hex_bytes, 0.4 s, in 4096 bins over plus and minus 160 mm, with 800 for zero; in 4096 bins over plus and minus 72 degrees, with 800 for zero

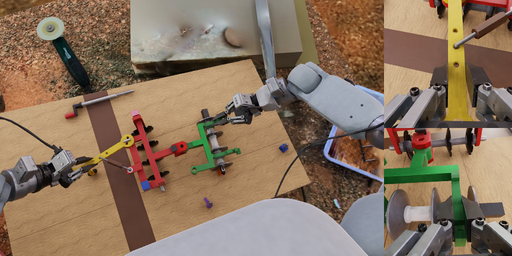R 62 1020 358, -84 49 -24, -27 0 96, 10. L -283 997 233, 59 70 40, 55 0 -83, 18. Camera 1213, 0 95 32, 100 0 0

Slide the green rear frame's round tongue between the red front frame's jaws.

81C7FC8297F080B80AFFF8027FD8008037FF802FFF
